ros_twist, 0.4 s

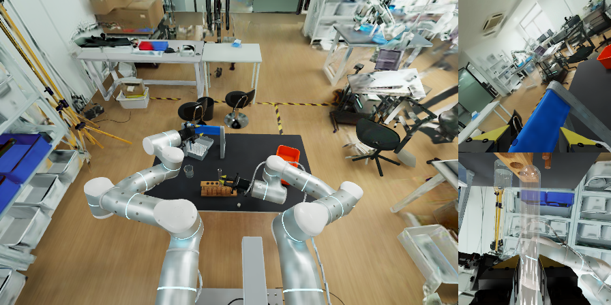R 579 85 205, 28 96 1, -96 28 -6, 19. L 889 234 304, 69 -64 -34, -69 -42 -59, 45. Camera -80 48 1269, 63 -1 -77, 1 -100 2

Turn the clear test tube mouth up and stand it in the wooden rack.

right_twist: {linear: {x: 0.002, y: 0.000, z: -0.003}, angular: {x: 0.01, y: 0.04, z: 0.01}}
right_gripper: {position: 0.000}
left_twist: {linear: {x: 0.000, y: 0.000, z: -0.001}, angular: {x: 0.00, y: 0.01, z: 0.01}}
left_gripper: {position: 0.045}
